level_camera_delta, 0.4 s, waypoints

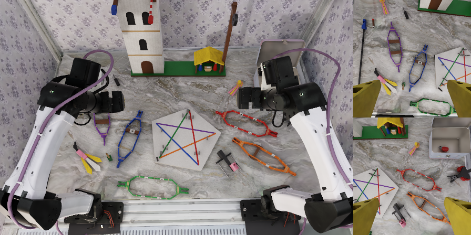R 244 683 441, -4 84 54, 100 4 0, 93. L -246 687 431, 2 88 48, 99 -6 8, 93. Camera 953, -2 87 49, 100 2 0

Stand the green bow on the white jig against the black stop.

R510509475487505495500 L490507474486495505500
